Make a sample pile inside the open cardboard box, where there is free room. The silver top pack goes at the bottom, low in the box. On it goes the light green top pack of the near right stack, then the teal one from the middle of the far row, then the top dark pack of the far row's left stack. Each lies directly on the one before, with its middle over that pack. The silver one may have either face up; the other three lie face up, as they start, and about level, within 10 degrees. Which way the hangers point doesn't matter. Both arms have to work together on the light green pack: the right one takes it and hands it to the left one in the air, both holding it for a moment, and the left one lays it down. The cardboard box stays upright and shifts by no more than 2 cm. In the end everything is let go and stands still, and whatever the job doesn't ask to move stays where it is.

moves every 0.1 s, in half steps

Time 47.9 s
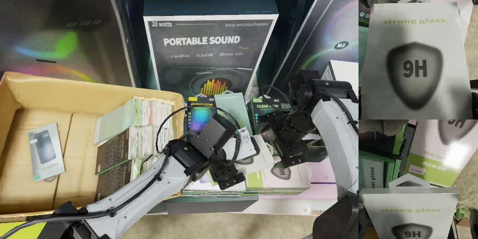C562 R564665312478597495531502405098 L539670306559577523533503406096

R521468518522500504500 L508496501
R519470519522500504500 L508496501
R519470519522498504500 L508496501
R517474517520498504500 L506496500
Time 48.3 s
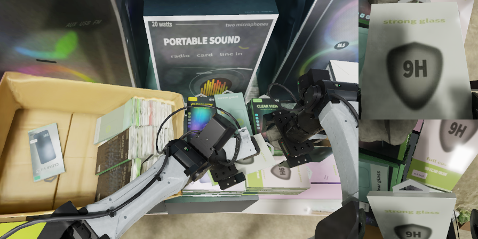C562 R566664313479598499531506405098 L539669306560577523533502406096

R513476517518498503500 L506496500
R507478515516500505500 L504498500
R503480512514500505500 L504498502
R503480512512500505500 L504498502
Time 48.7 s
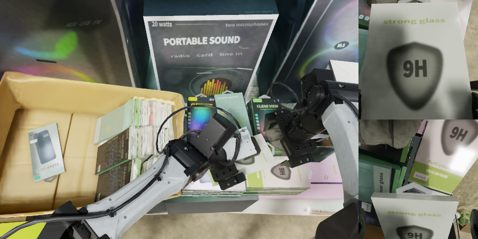C562 R567663313479598501531508405098 L539669306561576522533502405096

R503480512512500505500
R503480512512500505500
R503480512512500505500
R503480512512500505500
R503480512512502505500
R501482510512500503500
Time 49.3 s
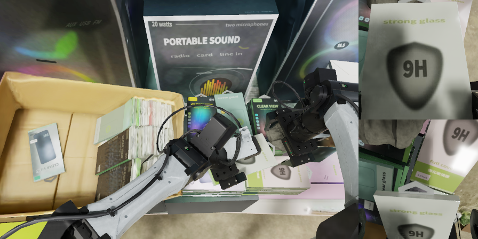C562 R568662314477597503531510405098 L540669306561576522532502405096

R499486508508500501500
R499490508506500500500
R502494506
R502494506
R500494506
R500494506
R500494506
R502494506
R502494506
R500494506
R500494506
R500494506
R500494504
R500496504
R500496504
R512482505508494495500 L471496492496494500490
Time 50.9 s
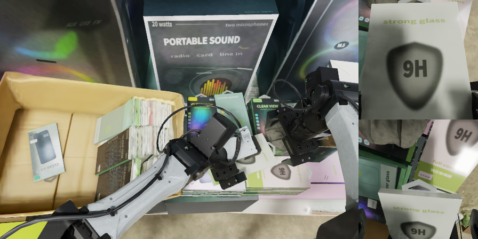C562 R568661314478597505531512406098 L540669306561576522533501405096

R522470506513488489500 L441490483492488501490
R520472504513488489500 L445492482494490502490
R524476498513484487500 L434480475496488502490
R529482494509482485500 L428474474496484502490
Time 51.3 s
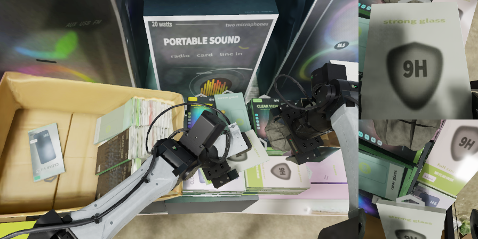C562 R569657316480597510538518409098 L532666306560576525539500408096

R533480492509478481500 L410474473496478504490
R527486494507482485500 L433480479498482502490
R529482492509480483500 L429488483498478504490
R533478492509476481500 L417496486496470506490
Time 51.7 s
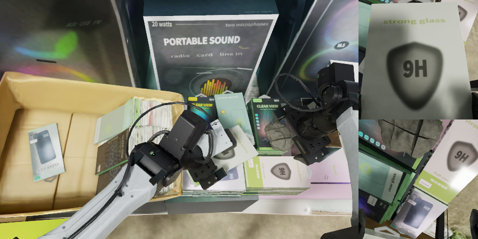C562 R572655315485598514548519414098 L523660305558575530548498412096

R533478494509478481500 L415500488495470508490
R536476497514474477500 L412492491500466506490
R538474497516470473500 L406494491498462506490
R532478496512476477500 L421506490495468508490
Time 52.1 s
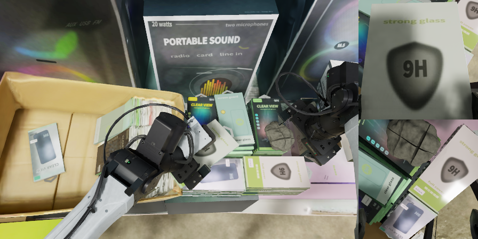C562 R576651315492598520560521423098 L511656306553575540562498421096

R535482495510474477500 L418502494498466506490
R538484495510472477500 L412506493495462508490
R534486497510476479500 L423510490495468508490
R531488490508474479500 L420506494498466506490
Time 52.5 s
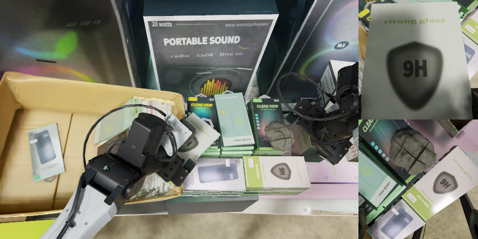C562 R580648315497597526571520432098 L500653307546575548574498432096

R531494486506472478500 L412510493495464508490
R529500486502476480500 L414514491495468508490
R529504484502474480500 L414514495498468506490
R527508484499474482500 L408520495496468506490
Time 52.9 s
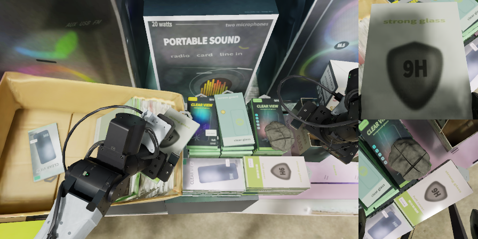C562 R584645314502595531580517443098 L488651309537575555584498446096

R527508482499474482500 L408522493493468508490
R525502486503472482500 L408522493494470506490
R525496488505470482500 L406522495496472504490
R523496490505472484500 L414524493496474504490
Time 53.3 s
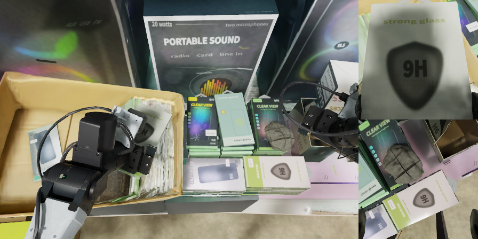C562 R588643312506593536588512454098 L473651312526575561593498463096

R519496491505472484500 L420522492494478504490
R517498493507470486500 L420520494494478504490
R517498493507470486500 L420520496494478504490
R515498493505470488500 L426508502498480504490
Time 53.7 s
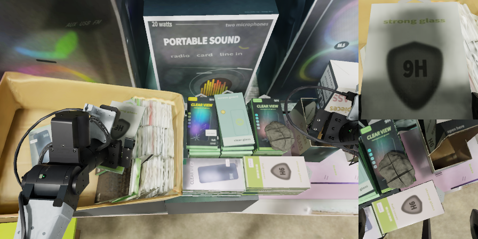C562 R592639312509590543594506466098 L459651314516575564598498479096

R513500493505472488500 L427500509502482504490
R514500495505472488500 L427490516504480504490
R508502495505476490500 L444486518506486504490
R502506496500484494500 L442486518506486504490
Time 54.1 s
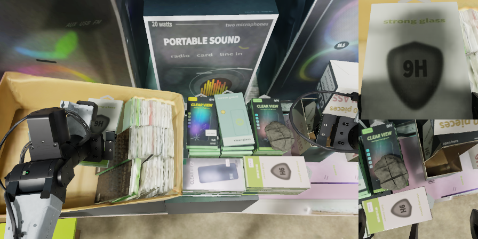C562 R595637311511587548597501477098 L448651317507574566600498491096

R498508498498490498500 L433492513504482504490
R498510500 L419496514502476504490
R498510500 L445496510502484504490
R498510500 L443498508502484504490
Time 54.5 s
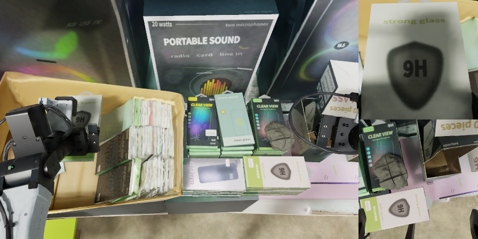C562 R595636311511587548598499480098 L436651319499574567600498504096

R498510500 L433498507500478504490
R498510500 L415498510500472504490
R498510500 L437498507500478506490
R498510500 L433500507500476506490
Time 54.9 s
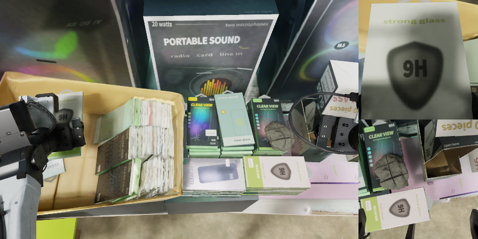C562 R595636311510587549598500480098 L426651321491574567599499515096

R500508500 L425500506500474504490
R500510500 L409502509498470504490
R500508500 L436504503498478504490
R500508500 L448524498496482502490
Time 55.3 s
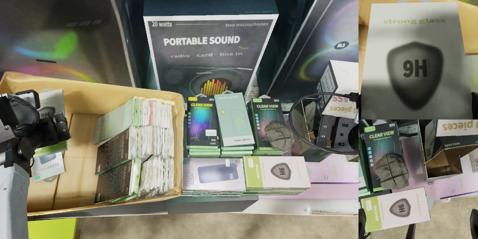C562 R595637311510587548598500480098 L414652323482574565596499527096

R500508500 L452544492494486502490
R500508500 L445568490490486499490
R500508500 L461570485488490497490
R500508500 L469588480486494495490
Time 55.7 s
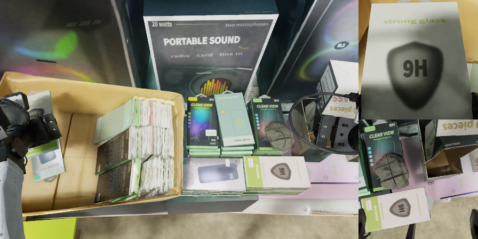C562 R595637311510587548598500480098 L405657324477574564594499535096

R500506500 L469592482490500497490
R500506500 L467602481490502497490
R500504500 L485584481488504495490
R500504500 L491584481490506495490
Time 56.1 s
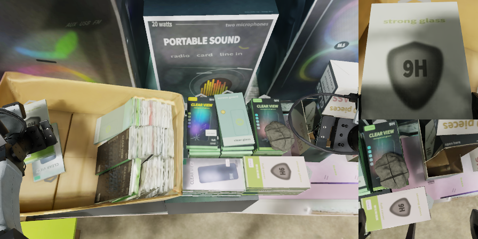C562 R594637311510587548598500480098 L398667324476574563593498537096

L485584485494506498490
L479602480490506497490
L488616475486506495490
L496616478488506497490
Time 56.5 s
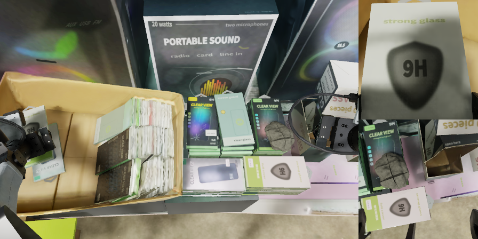C562 R594637311510587548598500480098 L392679325476573564593498537096

L500610478490506497490
L508608477490506495490
L514606473490504495490
L520592473490504495490
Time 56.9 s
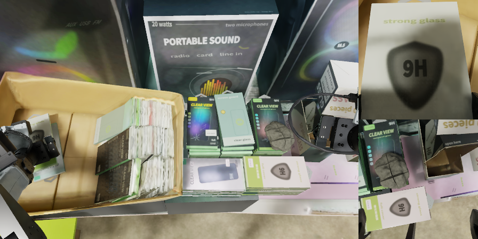C562 R594637311509587548598500480098 L390693325476573564593498537096

L522580474488504495490
L520560475490504495490
L518550477492504497490
L520538477492504497490
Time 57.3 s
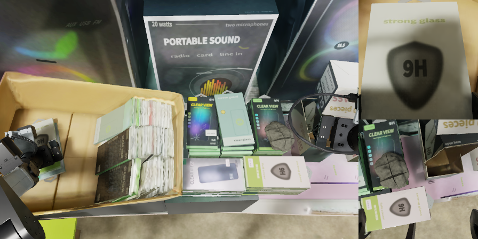C562 R595637311509587548598500480098 L390699324477574564593498536096

L520532477490504497490
L520528477492504497514
L520528477492504497500
L520528477492504497500
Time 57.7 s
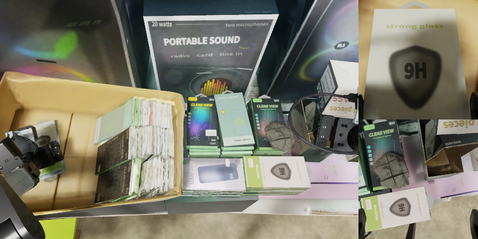C562 R595637311509587548598500480098 L390699324477573564593498536097

L520528477490504497500
L520528475490502497500
L520528477490502497500
L520528475490502497500
L520528477490502497500
L516514479492502497500
L513498483492502497500
L509476491494502500500
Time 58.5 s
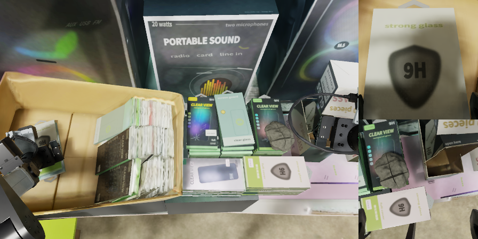C562 R595638311509587548598500480098 L390699324478575563594498535097

L502456496498502502500
L500454500
L498446502504502506500
L502448498
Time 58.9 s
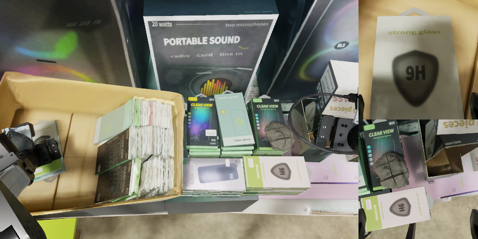C562 R595638311509587548598500480098 L390694324478575562594498535097

L502450496
L502452498502502506500
L502458496
L504468494
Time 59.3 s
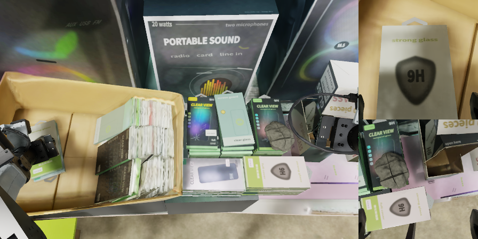C562 R595638311509587548598500480098 L390690324478575562594498535097

L507480492
L509490491498500502500
L511498489
L511502487
L511502487
L513502487
L513502487
L513502487
L513502487
L511502487
L511502487
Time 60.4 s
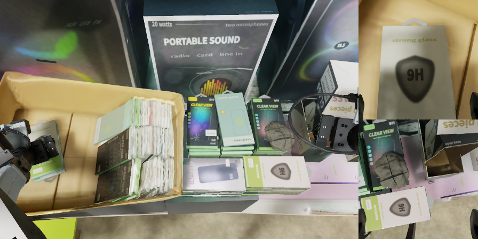C562 R595638311509587548598500480098 L390689324478575563594498535097

L507502490
L507504490
L505504490
L505504490
L505504490
L505504490
L505504490
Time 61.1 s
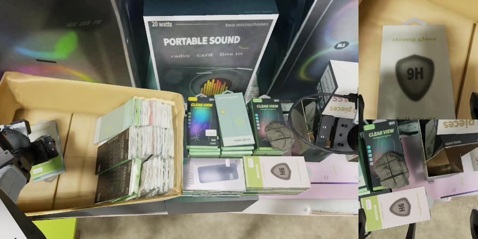C562 R595638311509587548598500480098 L390689323478575563593498536097

L505504492
L502504496
L502502496
L502502498
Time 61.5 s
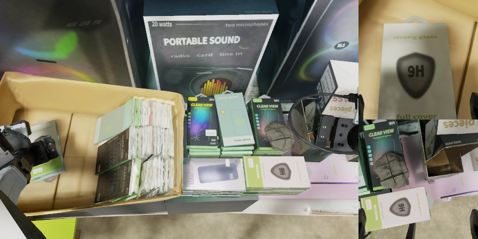C562 R595638311509587548598500480098 L390689323477575562593499536097

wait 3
L502504498
hold
hold
L506470502
L509436509500500504500
L515394515504500506500
L512358525509498509500
